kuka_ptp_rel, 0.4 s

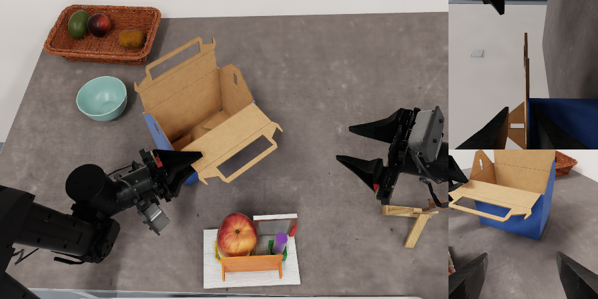R joints -2 64 42 -18 -56 -36, 293 -179 205, 46 80 -38, 87 -50 -1, 59. L joints -17 99 19 83 48 90, 301 83 154, 44 -90 2, 1 -2 -100, 21. Camera -1 1 710, 50 5 -87, 0 -100 -5

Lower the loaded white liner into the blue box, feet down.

R: GRIP(59.6)
L: PTP_REL {A1 -0.05, A2 -0.17, A3 0.03, A4 -0.29, A5 -0.07, A6 0.76}
L: GRIP(22.5)
